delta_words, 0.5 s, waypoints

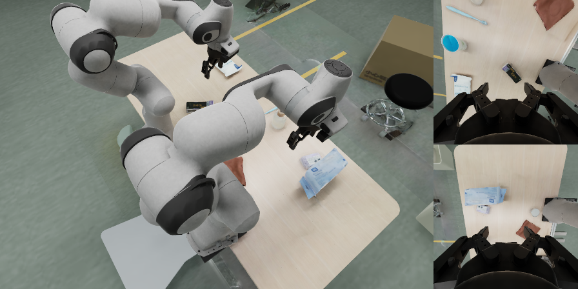R 293 765 486, 1 100 1, -81 2 -58, 85. L -13 831 890, -10 99 4, -63 -3 -78, 85. Camera 1094, 0 85 52, 100 0 0

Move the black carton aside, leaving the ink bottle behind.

L left 56 down 131 near 2 tipaway 5 ccw 33 tipleft 10
